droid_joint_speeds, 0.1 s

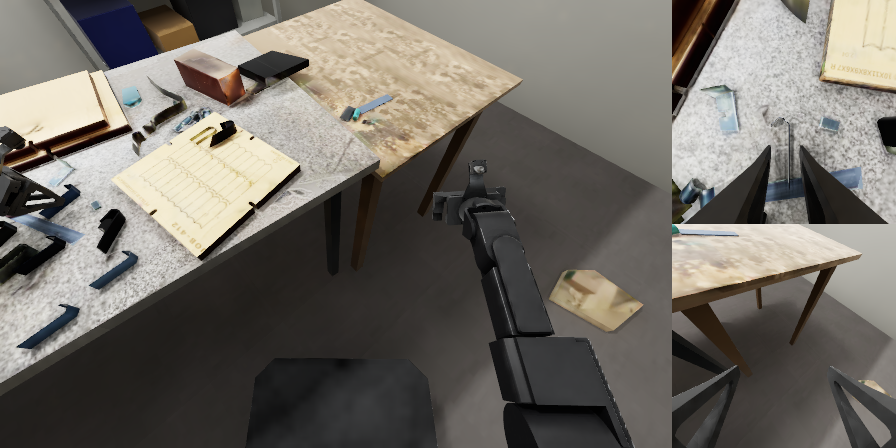R joints -6 9 1 -85 0 0 34, 610 -267 -50, 84 -8 -53, 1 -99 15, 100. L joints 27 -55 1 43 39 -65 -54, 534 589 30, 41 -22 -89, -47 -88 0, 32. Torso joints 40. Base. Camera 217 26 468, 51 0 -86, 1 -100 1

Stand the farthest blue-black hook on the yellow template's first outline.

[0.00, 0.00, 0.00, 0.00, 0.00, 0.00, 0.00, 0.01, 0.00, 0.03, 0.00, -0.01, 0.00, 0.00, 0.00, 0.68, 0.000, 0.000, 0.000, 0.00]
